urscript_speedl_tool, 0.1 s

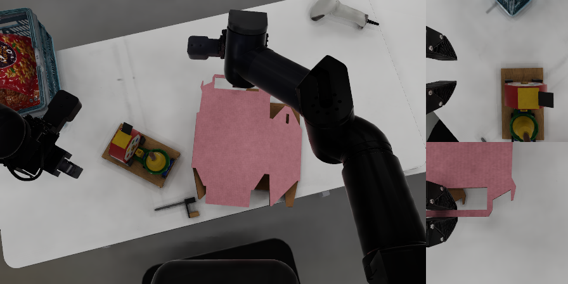R 68 1086 459, 1 100 5, 9 -5 100, 4. L -339 975 189, 2 100 0, 88 -2 -47, 29. Camera 1170, 0 97 25, 100 0 0

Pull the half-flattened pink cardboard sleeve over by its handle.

speedl(in_tool([0.230, -0.007, -0.033, -0.49, -0.01, -0.75]), a=5) # right
rq_move(255) # right
speedl(in_tool([0.000, 0.000, 0.000, 0.00, 0.00, 0.00]), a=5) # left
rq_move(175) # left
